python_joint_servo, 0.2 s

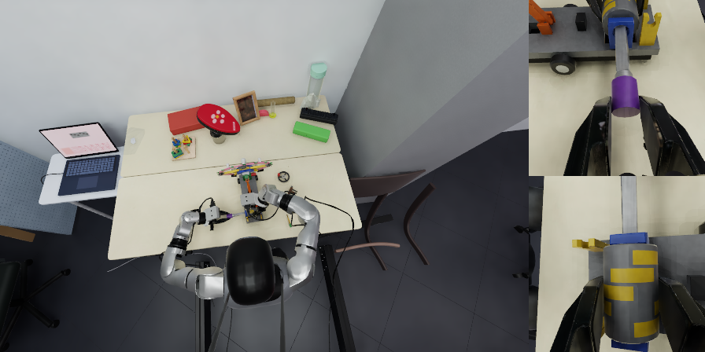R joints -83 -36 79 14 47 40 59, 259 6 52, -27 48 -84, 96 10 -25, 36. L joints -27 61 -25 3 -30 3 -69, 248 120 58, 10 -83 -54, -99 -11 -1, 19. Camera 45 -41 994, 38 -2 -93, -9 -100 -2
right.servo_j([-1.446, -0.636, 1.371, 0.245, 0.829, 0.700, 1.023])
right.gripper.move(0.036)
left.servo_j([-0.464, 1.072, -0.437, 0.053, -0.525, 0.056, -1.204])
left.gripper.move(0.019)

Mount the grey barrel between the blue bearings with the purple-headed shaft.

right.servo_j([-1.446, -0.636, 1.371, 0.245, 0.829, 0.701, 1.023])
right.gripper.move(0.000)
left.servo_j([-0.476, 1.055, -0.450, 0.028, -0.521, 0.085, -1.183])
left.gripper.move(0.000)
